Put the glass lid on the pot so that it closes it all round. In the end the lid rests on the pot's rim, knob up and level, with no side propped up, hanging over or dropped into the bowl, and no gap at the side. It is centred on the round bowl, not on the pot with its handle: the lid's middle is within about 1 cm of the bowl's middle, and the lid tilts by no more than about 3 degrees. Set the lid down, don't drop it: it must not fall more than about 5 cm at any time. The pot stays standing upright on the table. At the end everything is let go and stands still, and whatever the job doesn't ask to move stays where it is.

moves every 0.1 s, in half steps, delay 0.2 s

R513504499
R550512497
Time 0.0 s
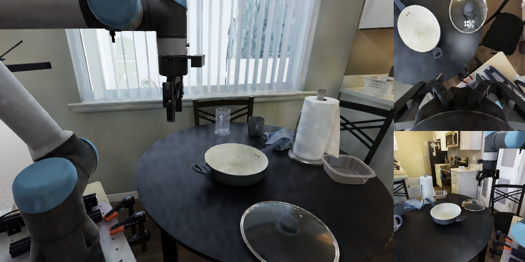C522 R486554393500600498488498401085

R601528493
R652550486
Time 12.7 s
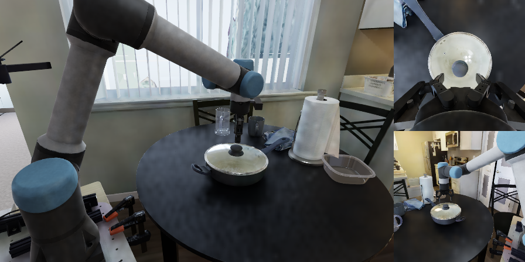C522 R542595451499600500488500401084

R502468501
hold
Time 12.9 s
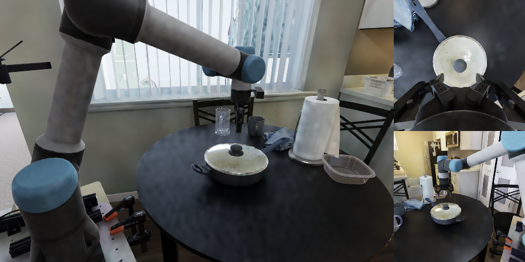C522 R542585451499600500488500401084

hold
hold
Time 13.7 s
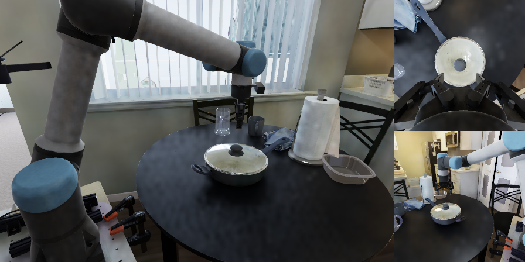C522 R542583451500600500488500401084

hold
hold
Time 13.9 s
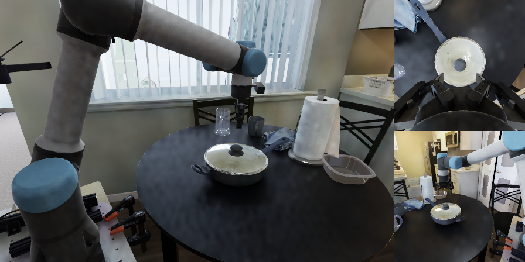C522 R542583451500600500488500401084

hold
hold
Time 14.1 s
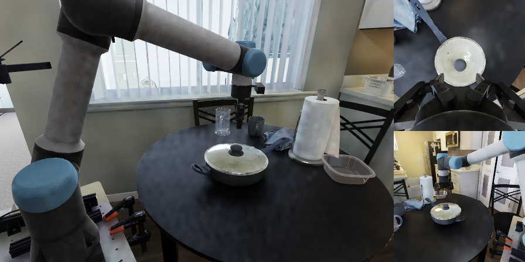C522 R542583451500600500488500401084

done
